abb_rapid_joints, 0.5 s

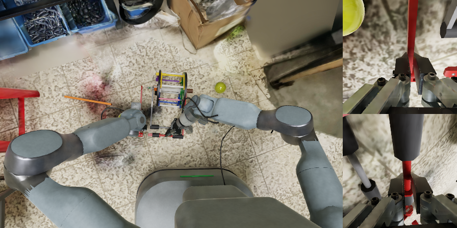R joints -10 82 -86 59 -112 24 39, 224 138 65, -49 53 -69, -80 6 60, 10. L joints -5 -38 98 -94 -130 25 -34, 259 281 65, -14 -1 -99, -7 -100 2, 7. Camera 293 200 1105, 5 -9 -100, -1 -100 9
T_ROB_R: MoveAbsJ [-9.7,81.6,-85.9,59.2,-111.9,24.1,38.5], vmax, fine, tool0;
T_ROB_R: g_MoveTo 9.9;
T_ROB_L: MoveAbsJ [-4.8,-38.4,98.1,-93.9,-129.7,25.4,-33.8], vmax, fine, tool0;
T_ROB_L: g_MoveTo 6.6;

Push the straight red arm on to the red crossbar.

T_ROB_R: g_MoveTo 0.0;
T_ROB_L: MoveAbsJ [-6.0,-40.1,99.5,-94.5,-131.3,23.8,-34.4], vmax, fine, tool0;
T_ROB_L: g_MoveTo 0.0;
